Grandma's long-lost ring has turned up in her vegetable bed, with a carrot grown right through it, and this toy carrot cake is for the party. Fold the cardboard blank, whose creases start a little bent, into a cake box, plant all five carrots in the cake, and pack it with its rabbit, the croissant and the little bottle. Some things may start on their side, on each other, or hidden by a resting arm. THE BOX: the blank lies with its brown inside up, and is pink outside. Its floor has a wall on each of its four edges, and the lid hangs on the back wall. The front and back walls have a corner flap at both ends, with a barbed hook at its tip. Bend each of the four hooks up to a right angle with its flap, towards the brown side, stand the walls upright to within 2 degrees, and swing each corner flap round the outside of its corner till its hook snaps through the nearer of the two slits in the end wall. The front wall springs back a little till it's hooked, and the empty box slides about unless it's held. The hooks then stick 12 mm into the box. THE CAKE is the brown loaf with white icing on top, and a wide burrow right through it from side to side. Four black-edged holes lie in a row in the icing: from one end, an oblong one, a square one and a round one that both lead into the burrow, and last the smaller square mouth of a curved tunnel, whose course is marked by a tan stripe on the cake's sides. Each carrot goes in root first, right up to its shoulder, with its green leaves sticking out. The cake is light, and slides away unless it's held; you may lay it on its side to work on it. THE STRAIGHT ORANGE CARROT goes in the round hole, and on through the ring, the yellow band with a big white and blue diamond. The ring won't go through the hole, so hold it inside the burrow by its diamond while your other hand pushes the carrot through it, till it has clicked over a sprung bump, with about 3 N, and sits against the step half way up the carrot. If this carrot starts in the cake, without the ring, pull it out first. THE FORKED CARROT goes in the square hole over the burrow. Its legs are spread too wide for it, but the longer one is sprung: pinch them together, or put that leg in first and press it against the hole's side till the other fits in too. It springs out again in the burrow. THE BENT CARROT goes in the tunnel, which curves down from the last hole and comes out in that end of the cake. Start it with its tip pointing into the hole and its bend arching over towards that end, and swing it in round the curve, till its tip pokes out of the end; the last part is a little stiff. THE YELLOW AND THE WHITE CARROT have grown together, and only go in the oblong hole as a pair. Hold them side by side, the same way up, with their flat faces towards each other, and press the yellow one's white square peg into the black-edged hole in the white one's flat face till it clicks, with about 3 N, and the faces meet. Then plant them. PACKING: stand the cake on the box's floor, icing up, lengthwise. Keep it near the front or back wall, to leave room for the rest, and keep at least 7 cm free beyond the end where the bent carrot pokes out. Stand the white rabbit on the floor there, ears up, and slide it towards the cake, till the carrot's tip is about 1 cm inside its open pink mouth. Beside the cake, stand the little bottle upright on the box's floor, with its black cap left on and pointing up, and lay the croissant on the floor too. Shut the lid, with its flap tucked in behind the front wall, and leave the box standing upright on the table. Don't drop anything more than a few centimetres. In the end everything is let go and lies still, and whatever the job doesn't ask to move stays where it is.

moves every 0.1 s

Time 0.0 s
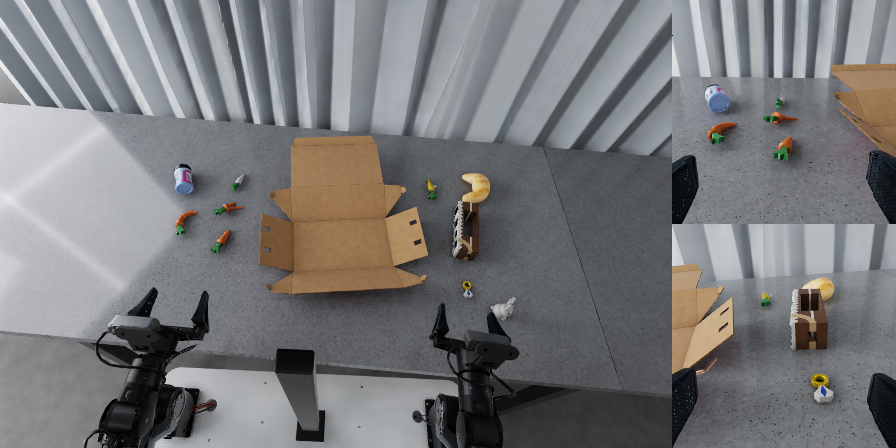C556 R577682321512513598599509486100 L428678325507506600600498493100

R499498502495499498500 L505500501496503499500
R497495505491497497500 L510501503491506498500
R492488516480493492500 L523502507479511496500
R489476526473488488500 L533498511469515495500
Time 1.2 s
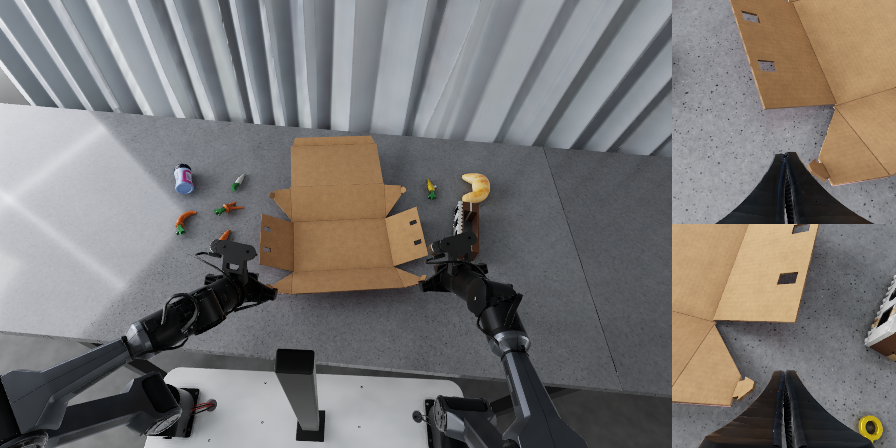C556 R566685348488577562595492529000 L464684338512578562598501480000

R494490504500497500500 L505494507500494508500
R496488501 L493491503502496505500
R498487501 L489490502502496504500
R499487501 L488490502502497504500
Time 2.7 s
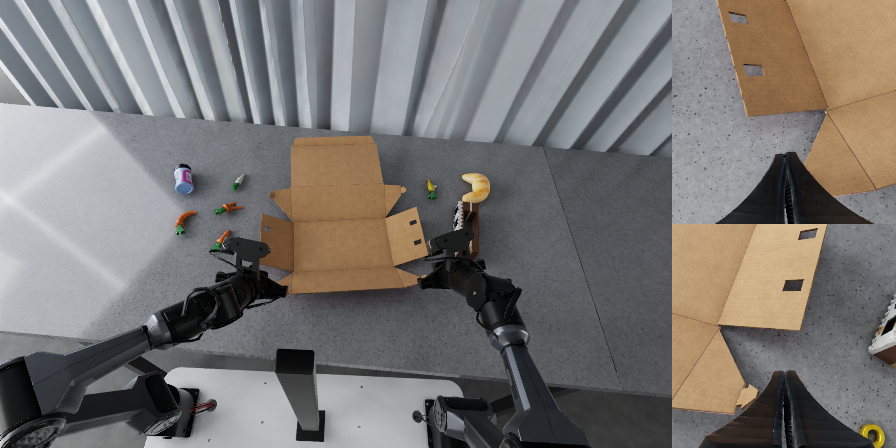C556 R565684349487577562595492531000 L467685339509579561598503482000

R500492500 L488490501503497504500
R499493499 L488490501502497503500
R499494499 L487491501502497503500
R499493499 L487491501502497504500
R500493499 L488490501502497504500
R500494499 L488491501502497503500
R499493500 L487490501502497503500
R499493500 L487490501502497504500
R499493500 L488491501502497504500
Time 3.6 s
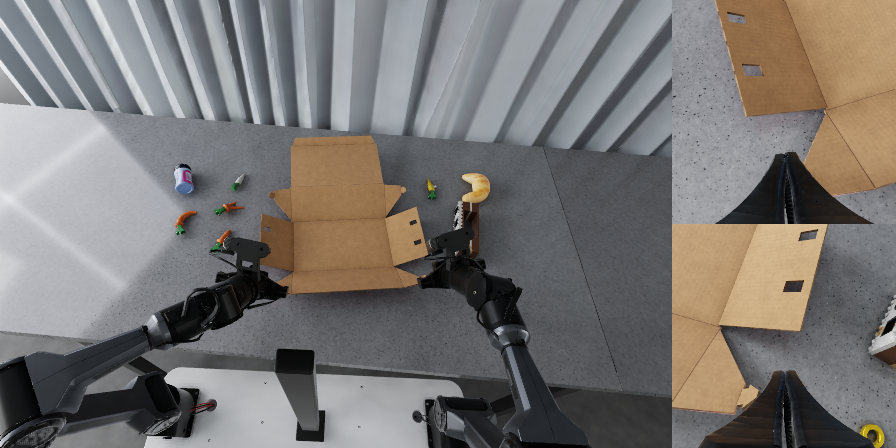C556 R564684349486577562595492531000 L467685339509579561598503481000

R500494500 L488490501503497503500
R500494499 L487490501502496503500
R500494499 L487490502502496503500
R500494500 L487490502503496503500
R499494500 L488490501503497503500
R499494499 L488490501502496503500
R500494499 L487490502502497504500
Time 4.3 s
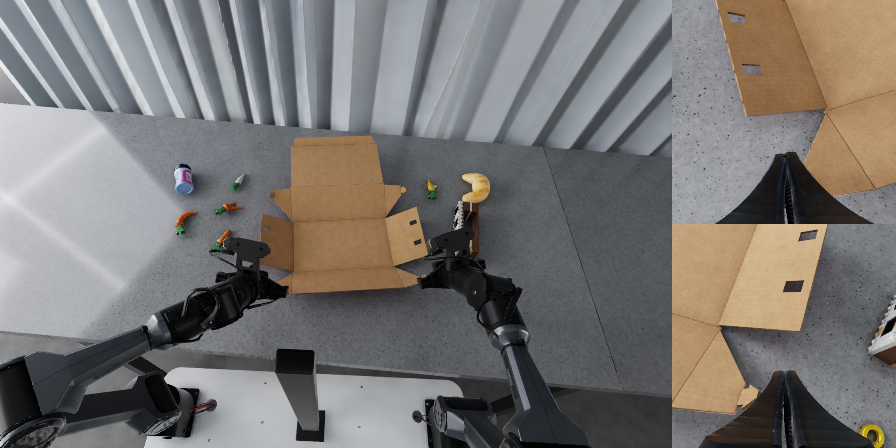C556 R564684349486577562595492531000 L467685339509579561598503481000

R500494499 L487490502502497504500
R499494500 L487490501503497504500
R499494499 L488491501502497503500
R500494499 L487491501502496503500
R500494500 L487491501502496503500
R500494500 L487491501502496503500
R499494499 L487491501502496503500
R499494499 L487491501502496503500
R500494499 L487491501502496503500
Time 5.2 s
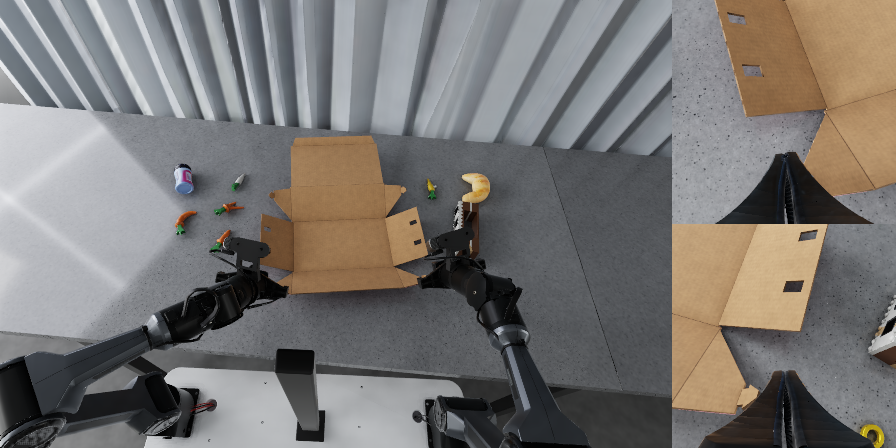C556 R564684349486577562595492531000 L467685339509579561598503481000

R500494500 L487491501502496503500
R500494499 L489491501502497503500
R499494499 L492491502502498502500
R499494499 L495494501
